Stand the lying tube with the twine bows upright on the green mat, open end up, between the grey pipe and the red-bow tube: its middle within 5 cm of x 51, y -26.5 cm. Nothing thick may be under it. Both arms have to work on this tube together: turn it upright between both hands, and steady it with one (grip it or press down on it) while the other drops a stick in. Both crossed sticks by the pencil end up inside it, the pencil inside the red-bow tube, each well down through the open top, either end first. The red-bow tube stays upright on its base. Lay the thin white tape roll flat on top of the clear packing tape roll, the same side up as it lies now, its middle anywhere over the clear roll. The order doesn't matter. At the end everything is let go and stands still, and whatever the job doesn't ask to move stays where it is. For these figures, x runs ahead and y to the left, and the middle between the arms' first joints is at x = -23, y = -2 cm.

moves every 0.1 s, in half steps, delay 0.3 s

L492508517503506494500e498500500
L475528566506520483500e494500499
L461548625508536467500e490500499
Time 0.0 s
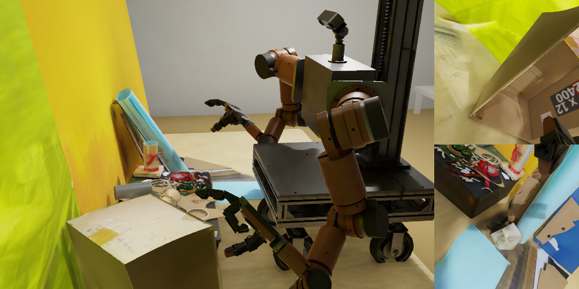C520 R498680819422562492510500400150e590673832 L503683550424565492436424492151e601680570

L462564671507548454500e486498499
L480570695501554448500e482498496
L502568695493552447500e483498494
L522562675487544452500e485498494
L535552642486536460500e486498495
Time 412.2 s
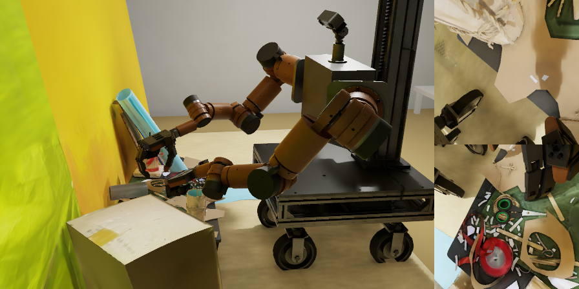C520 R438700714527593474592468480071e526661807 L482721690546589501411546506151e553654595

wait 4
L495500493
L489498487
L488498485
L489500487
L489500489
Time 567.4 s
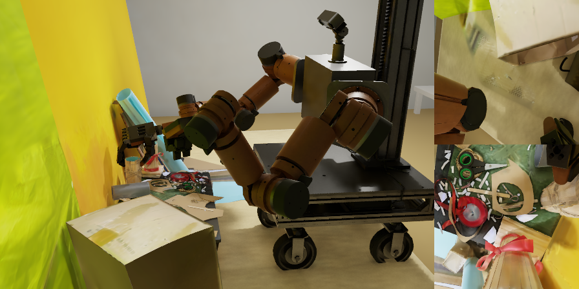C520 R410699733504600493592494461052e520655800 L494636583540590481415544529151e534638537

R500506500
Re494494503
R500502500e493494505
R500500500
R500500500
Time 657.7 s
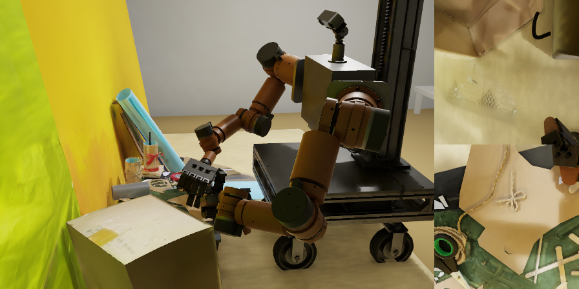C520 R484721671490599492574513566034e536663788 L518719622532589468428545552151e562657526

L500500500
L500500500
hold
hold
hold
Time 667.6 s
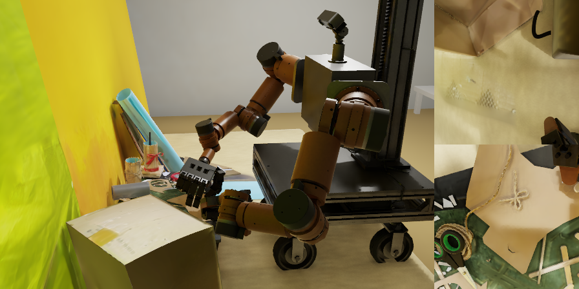C520 R483721673494600499575506566034e531660790 L518720622532589469427544552151e564657526

R498502500
R500504500
R500504500
R500506500
hold
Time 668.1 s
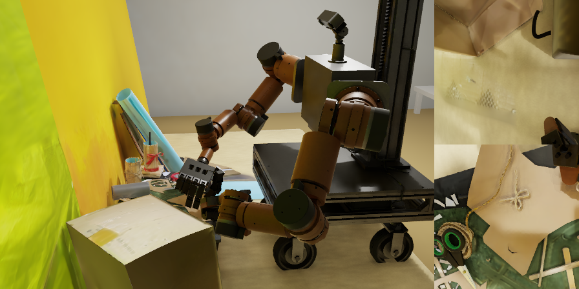C520 R483722673496600502575502566034e529658789 L518720622532589469427544552151e564657526

Re492492501
Re492492503
hold
hold
hold
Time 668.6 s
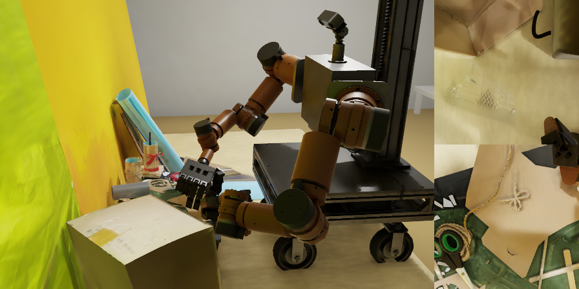C520 R483723673496600502575502567034e528657789 L518720622532589469427544552151e564657526

hold
hold
hold
hold
R500500500500502500489
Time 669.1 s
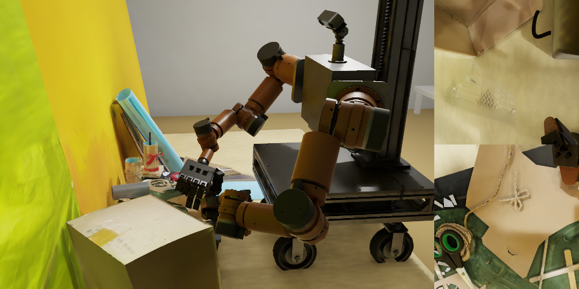C520 R483723673496600502575502566034e528657789 L518720622532589469427544552151e564657526

R500500498500502500489
R502500498500500500493
R500500500500500500493
hold
hold
hold
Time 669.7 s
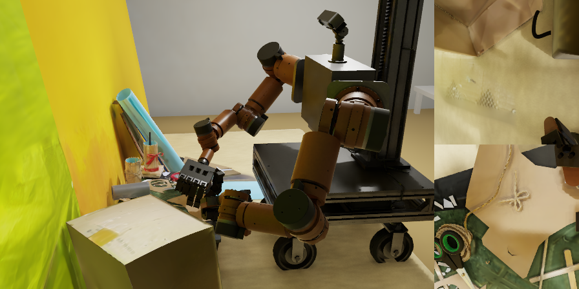C520 R483723673496600502575502566016e528657789 L518720622532589469427544552151e564657526

hold
R500500500500500500495
R500500500500500500495
hold
hold
hold
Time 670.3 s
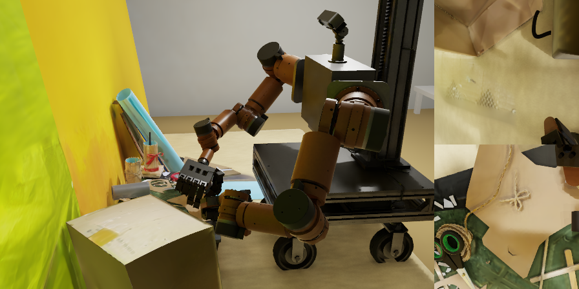C520 R483723673496600502575502566012e528657789 L518720622532589469427544552151e564657526

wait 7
R500500500500500500510
R500500500500500500510
hold
hold
hold
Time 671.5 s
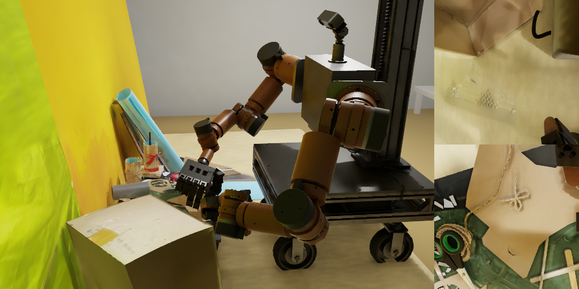C520 R483723673496600502575502566020e528657789 L518720622532589469427544552151e564657526

hold
hold
R500500500500500500506
R500500500500500500506
hold
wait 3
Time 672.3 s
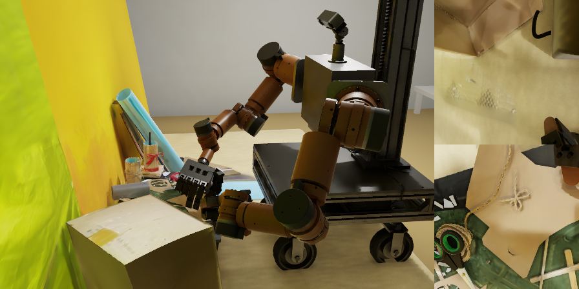C520 R483723673496600502575502566027e528657789 L518720622532589469427544552151e564657526

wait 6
R500500500500500500507
R500500500500500500507
hold
hold
hold
hold
hold
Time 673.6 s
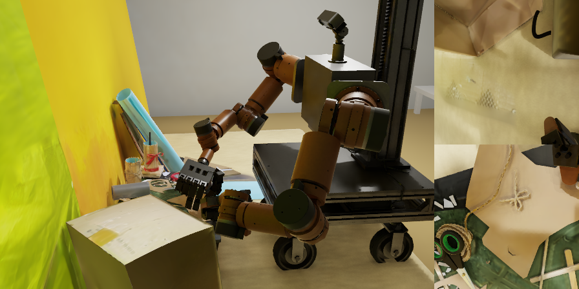C520 R483723673496600502575502566034e528657789 L518720622532589469427544552151e564657526

hold
R502500500502502496500
R502502500505504492500
hold
R500502502504502496500
R502504502507504493500
R502502502505502494500
R502502502505502494500
R502504500505506492500
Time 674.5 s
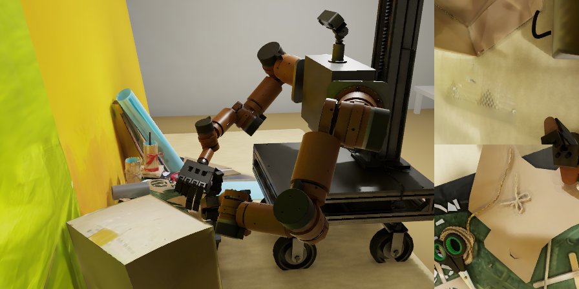C520 R484723673501600506577496564034e526655788 L518720622532589469427544552151e564657526

R500504500504504496500
hold
hold
hold
hold
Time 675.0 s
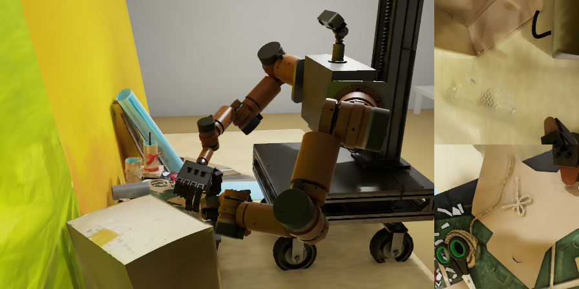C520 R484724673505599509578490562034e524652788 L518720622532589469427544552151e564657526

hold
hold
hold
R500500500500500500489
R500500500500500500489
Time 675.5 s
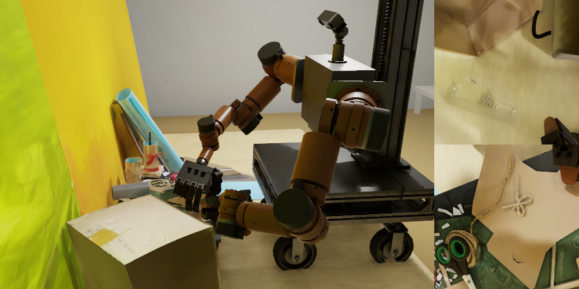C520 R484724673506599510578490562034e524652787 L518720622532589469427544552151e564657526

hold
hold
hold
R500500500500500500493
R500500500500500500493
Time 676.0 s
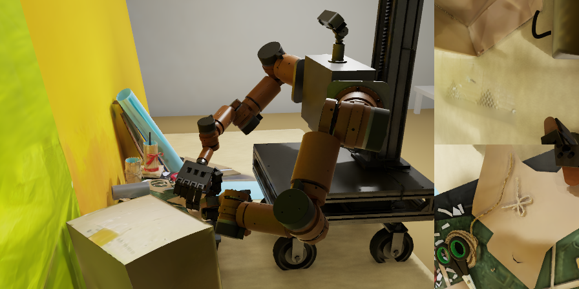C520 R484724673506599510578490561023e524652787 L518720622532589469427544552151e564657526

hold
hold
hold
hold
R500500500500500500495
R500500500500500500495
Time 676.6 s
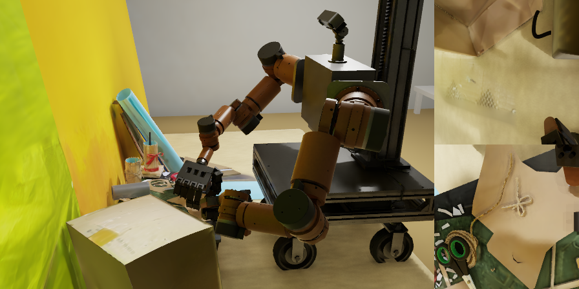C520 R484724673506599510578490561016e524652787 L518720622532589469427544552151e564657526

hold
hold
hold
hold
hold
hold
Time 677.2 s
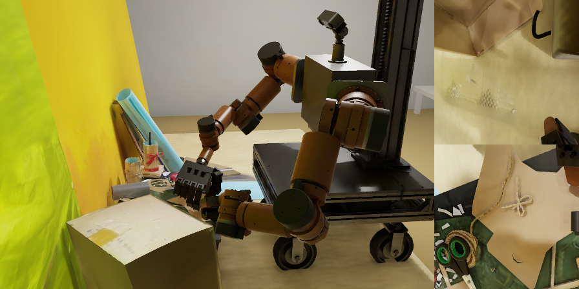C520 R484724673506599510578490561011e524652787 L518720622532589469427544552151e564657526

hold
hold
hold
hold
R500500500500500500510
R500500500500500500510
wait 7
R502500500
R502500498
R502500496
hold
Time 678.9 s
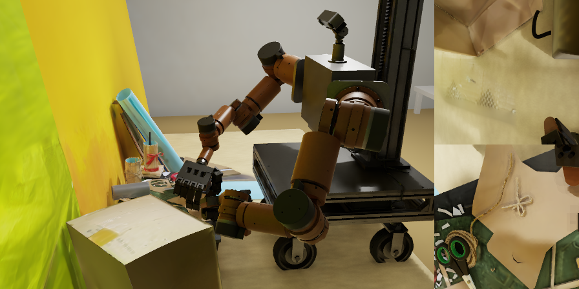C520 R484724673506599510578490561021e524652787 L518720622532589469427544552151e564657526

hold
hold
R500502500500500500494
R500500500500500500494
hold
hold
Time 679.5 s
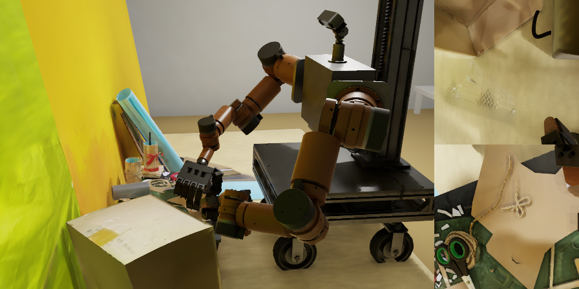C520 R484724673506599510578490562018e524652787 L518720622532589469427544552151e564657526

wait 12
R500500500500500500510
R500500500500500500510
hold
hold
hold
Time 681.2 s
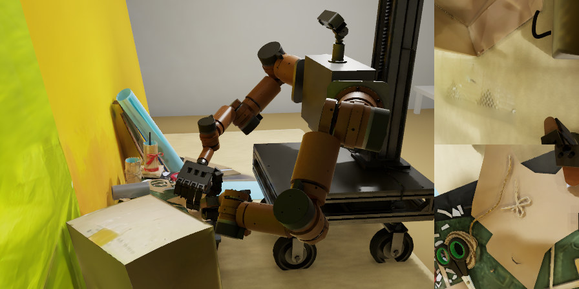C520 R484724673506599510578490561024e524652787 L518720622532589469427544552151e564657526

hold
hold
R500500500500500500509
R500500500500500500509
hold
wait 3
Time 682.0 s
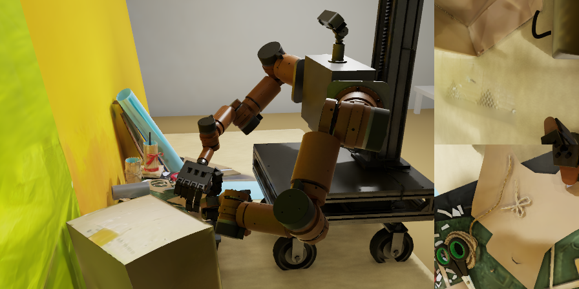C520 R484724673506599510578490561034e524652787 L518720622532589469427544552151e564657526

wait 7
R502498498
R502494498502502504500
R502492498503502506500
R504494498
hold
hold
hold
